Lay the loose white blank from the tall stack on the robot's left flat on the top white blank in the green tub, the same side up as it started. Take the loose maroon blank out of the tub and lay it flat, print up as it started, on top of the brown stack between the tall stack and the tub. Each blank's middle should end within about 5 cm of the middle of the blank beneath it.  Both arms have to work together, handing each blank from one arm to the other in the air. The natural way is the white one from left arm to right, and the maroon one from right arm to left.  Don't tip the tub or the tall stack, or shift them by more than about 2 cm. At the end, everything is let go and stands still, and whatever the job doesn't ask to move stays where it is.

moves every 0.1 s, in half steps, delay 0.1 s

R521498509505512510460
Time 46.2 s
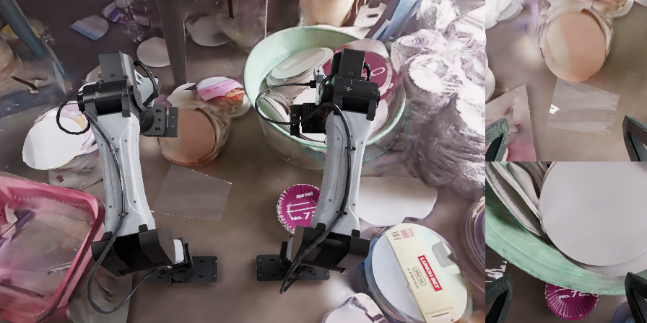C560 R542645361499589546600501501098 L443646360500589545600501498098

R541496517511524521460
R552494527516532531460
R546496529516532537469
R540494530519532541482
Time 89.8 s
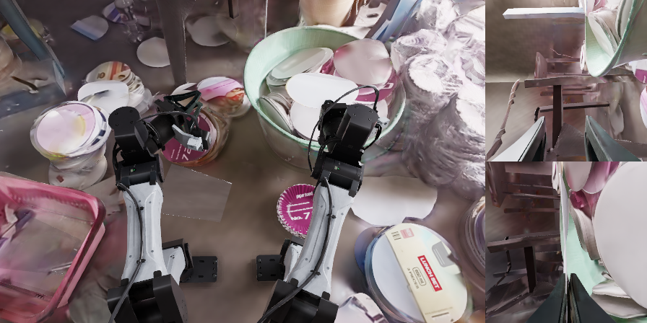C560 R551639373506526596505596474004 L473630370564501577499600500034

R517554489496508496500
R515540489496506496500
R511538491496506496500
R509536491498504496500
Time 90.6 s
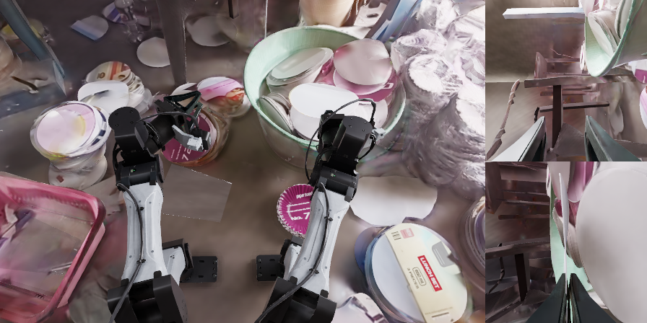C560 R553647372509527596505596473004 L473630370564501577499600500034

R505528492
R505522492
R505522492
R506516494
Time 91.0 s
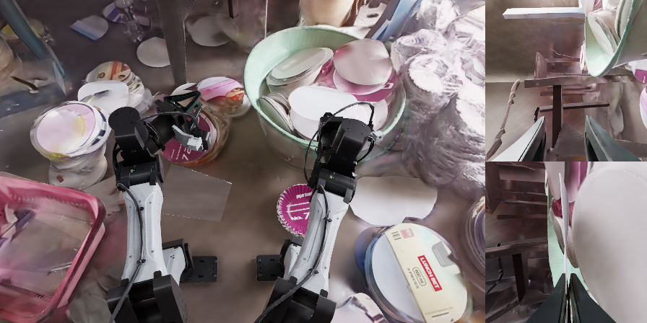C560 R553649372509527596505596472004 L473630370564501577499600500034

R506508496
R504504498
R502504500
hold
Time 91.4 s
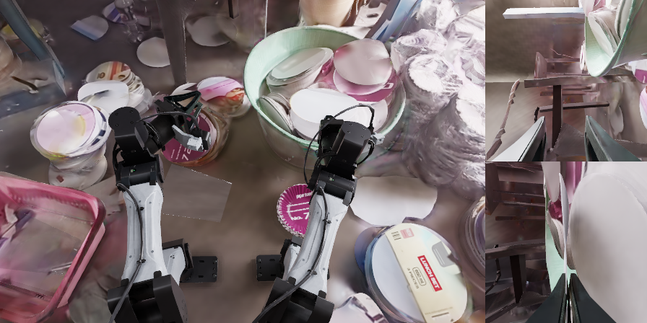C560 R554650371510527596506596472004 L473630370564501577499600500034

hold
hold
R500502500500500500517
R500502500500500500517
R500500500500500500509
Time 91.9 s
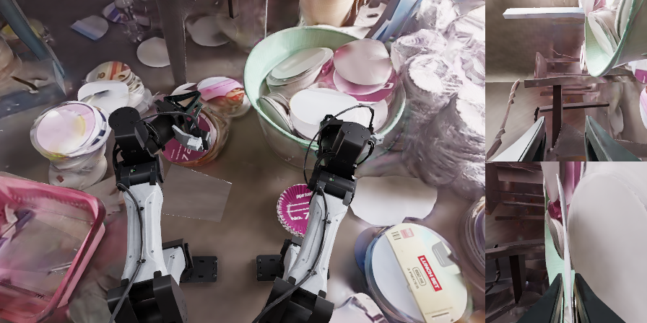C560 R554650371510528596506596472016 L473630370564501577499600500034

hold
hold
hold
R498500502492500502510
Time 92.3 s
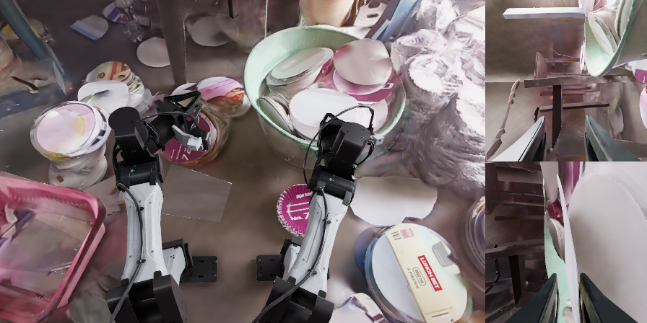C560 R554650371510528596506596472020 L473630370564501577499600500034

R498502502484502505510
R500496506480502505505
R502490508478502503500
R501488510474502504500
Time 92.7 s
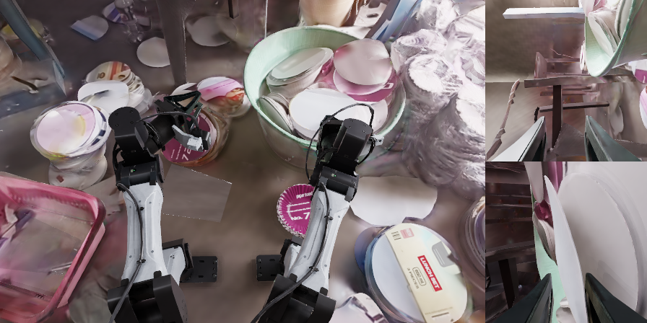C560 R554654371510540591501591459029 L473630370564501577499600500034

R499486512472502504500
R498478504474500504500
R498472496476500501500
R495464478488500499500
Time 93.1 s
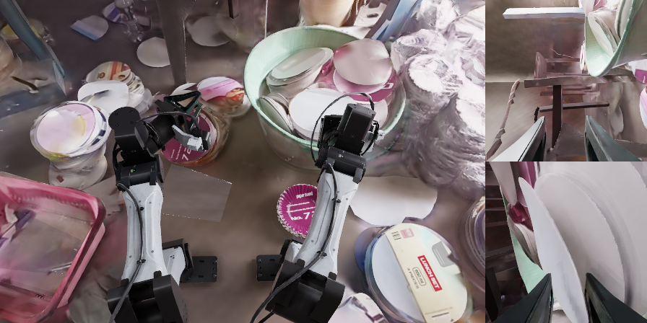C560 R554655369508559580495581441030 L473630370564501577499600500034

R494458466
R493436458504500496500
R493408458508498496500
R494370464512498495500
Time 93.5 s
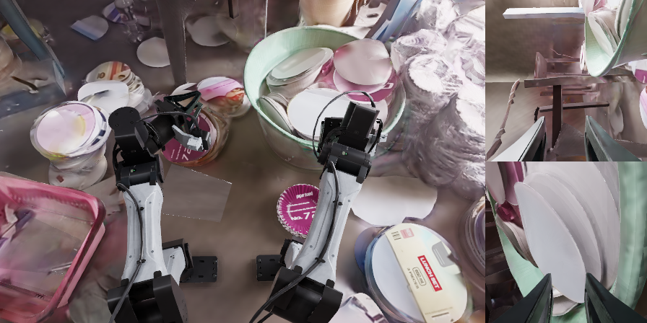C560 R554650362509563577495578437030 L473630370564501577499600500034

R492354466512496497500
R491388485512494497500
R492440500508494498500
R490484505502494502500
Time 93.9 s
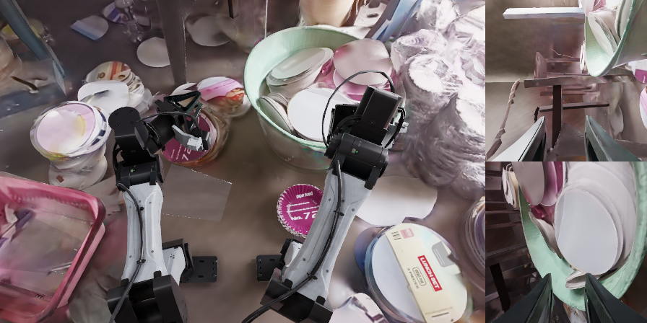C560 R553633358512559580497581441030 L473630370564501577499600500034

R492488504500494502500
R492488504502494502500
R492484502502496502500
R494486502
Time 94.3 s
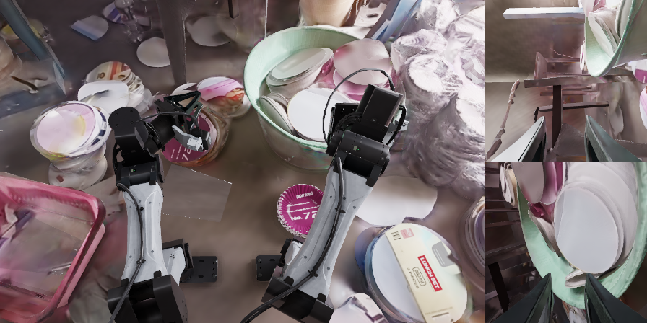C560 R553633358510560579497580440030 L473630370564501577499600500034

R496490502
R496498502
hold
hold
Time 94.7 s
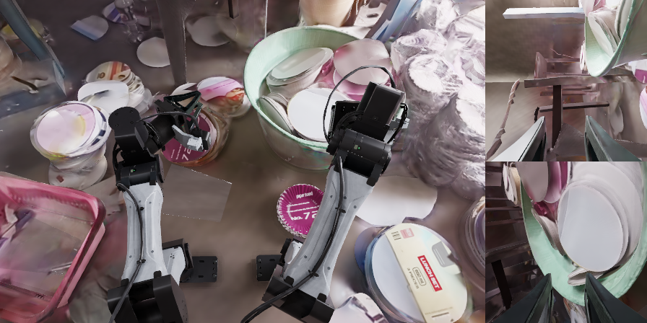C560 R553632358510559580497581441030 L473630370564501577499600500034

hold
hold
hold
hold
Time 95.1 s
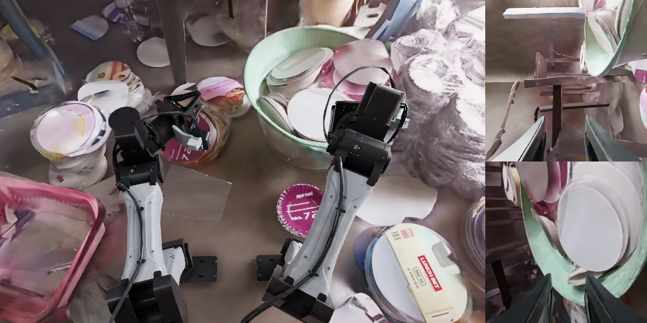C560 R553632358510559580497581441030 L473630370564501577499600500034

hold
hold
hold
hold
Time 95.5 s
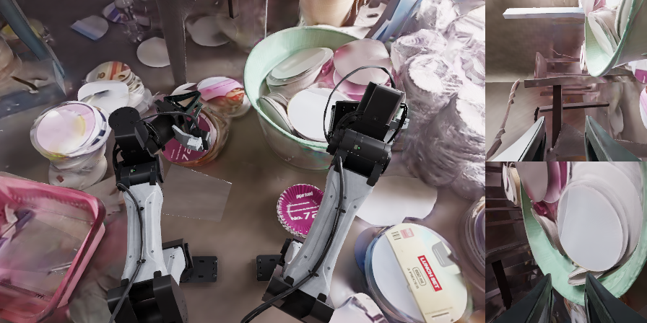C560 R553632358510559580497581441030 L473630370564501577499600500034

hold
hold
hold
